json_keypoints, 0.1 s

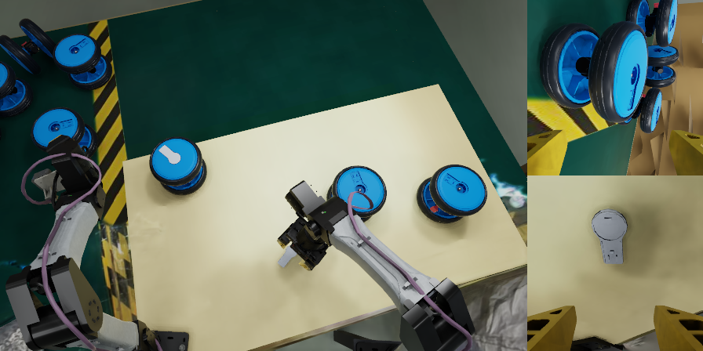R 234 -45 88, -23 29 -93, -65 -76 -7, 51. L 450 540 155, 63 63 -46, 34 31 89, 67. Camera 109 26 956, 35 2 -93, 5 -100 0
{"right": {"points": [261.8, -79.3, 199.6, 257.3, -18.0, 90.6, 211.3, -72.1, 85.3]}, "left": {"points": [374.7, 464.5, 210.7, 464.7, 553.5, 193.6, 434.8, 526.2, 116.4]}}

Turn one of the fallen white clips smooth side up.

{"right": {"points": [259.7, -57.0, 192.1, 252.4, -6.8, 77.8, 207.0, -61.1, 78.7]}, "left": {"points": [375.1, 461.8, 223.8, 465.9, 550.9, 210.9, 437.7, 524.1, 131.3]}}
